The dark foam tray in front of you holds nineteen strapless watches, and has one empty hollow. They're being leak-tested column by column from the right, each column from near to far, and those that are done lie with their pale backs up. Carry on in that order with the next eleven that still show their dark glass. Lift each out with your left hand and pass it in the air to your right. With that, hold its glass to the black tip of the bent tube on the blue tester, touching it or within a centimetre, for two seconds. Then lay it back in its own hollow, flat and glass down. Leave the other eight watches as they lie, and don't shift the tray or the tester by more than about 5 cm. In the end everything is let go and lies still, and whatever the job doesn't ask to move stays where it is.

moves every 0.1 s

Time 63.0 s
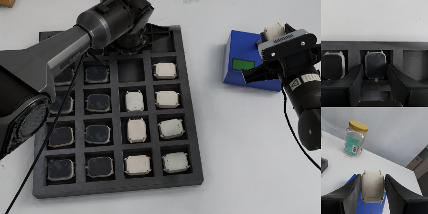C565 R562638353489532594591466522037 L493673366496594533599500511042

L499505501
L499503501
hold
hold
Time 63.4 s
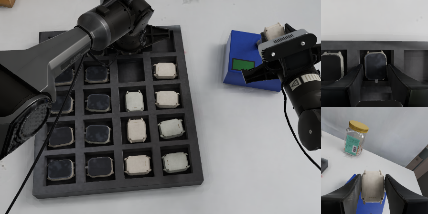C565 R562638353489532594591466522037 L493674366496594533599500510042

hold
hold
L500500500500500500487
L500500500500500500487
L500500500500500500491
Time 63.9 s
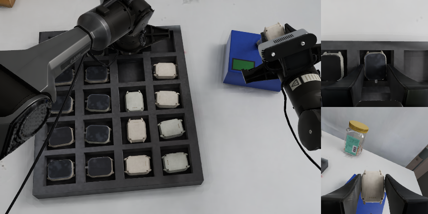C565 R562638353489532594591466522037 L493674366496594533599500510038

L500500500500500500492
L500500500500500500492
R499495494 L500492500
R498489489 L500485500
R476487489495495506490 L500471500
R455489491488491513490 L501457500
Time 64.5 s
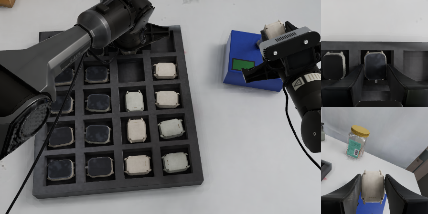C565 R558634351486533593592469525037 L493671366495594533599501511038

R431498499479487517490 L490452498497496493490
R418505506473486518490 L478454496493492487490
R414515505471485508490 L459465489487484478490
R416525502470483498490 L444476481482478472490
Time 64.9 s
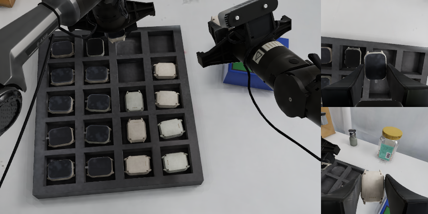C565 R532633353465551578589493545037 L484658364506597524596488523038

R422532496470486493490 L441482474482473468490
R428534492470491494490 L447482473484471465490
R439537491470503495490 L455476476489469464490
R447539492471512495490 L459472479493467463490
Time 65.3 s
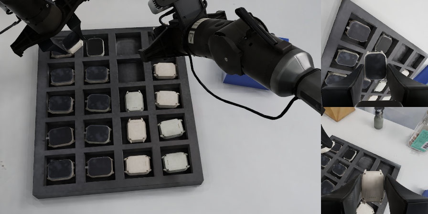C565 R507642352463575555585505552037 L464654354535593513572464560038

R458540495475523493490 L464469484497467466490
R466541498480530491490 L467469488500468469490
R477543501488532491490 L476473493502476477490
R485545503495530492490 L484478497503483483490
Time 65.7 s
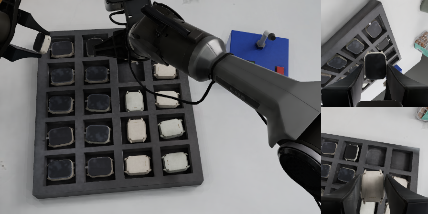C565 R495653352484587547597505523037 L452646349555579527533450580038

R494540501498520494490 L493485500503491490490
R500533500499510496490 L499489501503496495490
R502520500499503497490 L501492502503499497490
R501512499 L501492502503500498490
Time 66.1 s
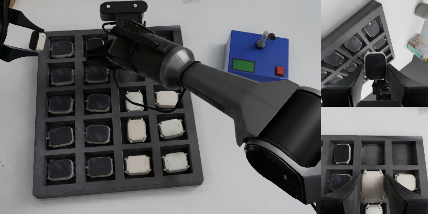C565 R494661352494587548600502509037 L451645349557576530526448581038

R500509498 L501493502503500498490
R500508498 L501493501
R500508498 L501494501
R500508498 L500496501
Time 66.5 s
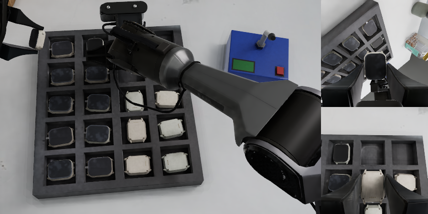C565 R495662352494587548600502509037 L451643350558575532526446580038

R500507498
R500505498
R500503498
R500502499
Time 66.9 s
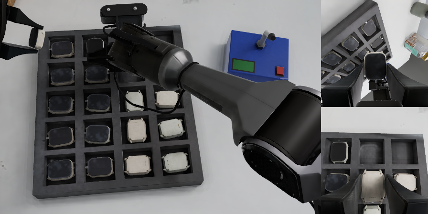C565 R495663352495588548600501509037 L451643350558575532525445580038

hold
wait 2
R498506499501500501490
R495513499
R496516500
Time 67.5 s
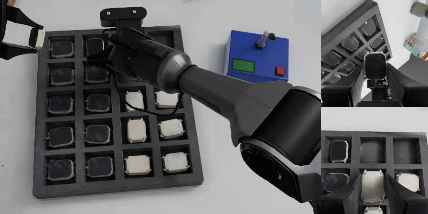C565 R494666352494587548600501510037 L451643350558575533525445580037

R497517500
R499515500
R499513501
R499510501
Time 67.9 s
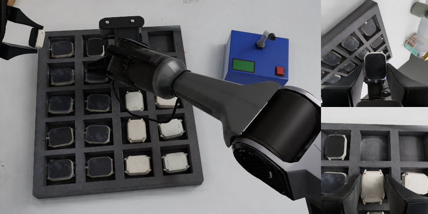C565 R494671351494587548599501510037 L451643350558575533525445580037

R500508501
R500506500
R500505500
R500503500
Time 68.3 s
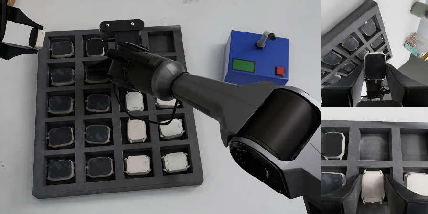C565 R494673351494587549599501510037 L451643350558575533525445580037

R500502500
R500502500500500500514
hold
hold
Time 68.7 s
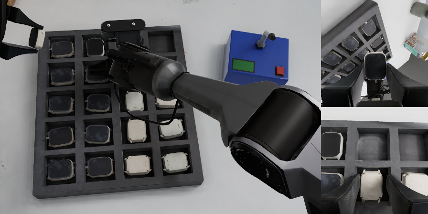C565 R494673352495587549600500510044 L451643350558575533525445580037

R498502500500500501496
R498501500
R498501500
hold
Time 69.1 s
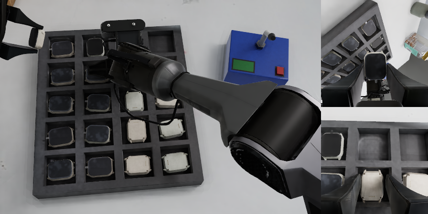C565 R494673352494587549600501509041 L451643350558575533525445580037

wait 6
R500493500
R500485500
R500470500
R500456500
R517455495493507503500
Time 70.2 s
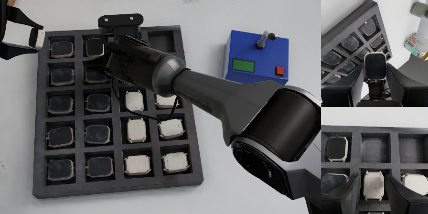C565 R493668352493587548599502510041 L451643350558575533525445580037

R535459489486513507500
R553471478475521513513
R564481469467526518513
R558483459464527524506 L509498500500501498490
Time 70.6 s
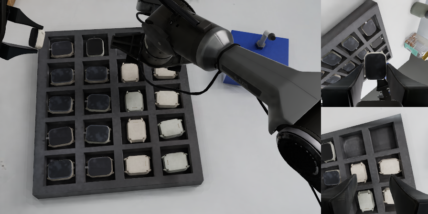C565 R508660346487595528597518483052 L451643350558575533525445580037

R546479454464526530500 L518495501501502496490
R530468456469525536500 L542488500501504490490
R518459459473525540500 L563483499502506485490
R510448469478524543500 L579477495502508480490
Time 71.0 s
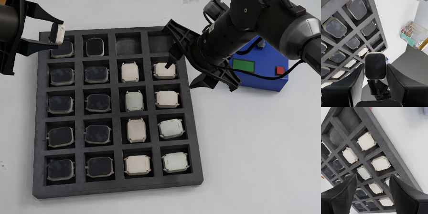C565 R519652335456589506573540444052 L465638350568566532522441578037

R505441477483524545500 L585474492501508478490
R504433488489524547500 L587473486499507477490
R505428496494525547500 L587472482498507476490
R503433506499524543500 L581472478496507477490
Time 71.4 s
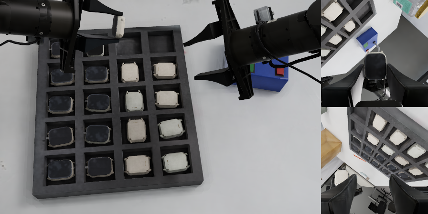C565 R521634334422560518525555421052 L493628346585546527512435575037

R500439513503522539500 L575474476495506478490
R490460511504513525500 L555482480495504484490
R484477508504506514500 L539487485496503488490
R486487503504501506500 L521496492497502494490
